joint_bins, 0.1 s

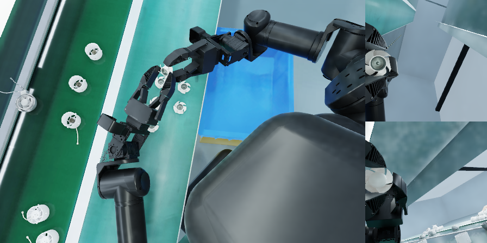R joints -13 -50 28 -80 -146 73 22, 373 -137 195, 26 92 30, -30 37 -88, 38. L joints -6 20 -37 -104 36 1 -37, 374 -120 198, 24 -94 25, -95 -18 25, 40. Camera 159 31 766, 15 -16 -98, -72 -70 0

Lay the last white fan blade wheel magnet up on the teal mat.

128 128 128 128 128 128 128 74 128 128 128 128 128 128 128 68
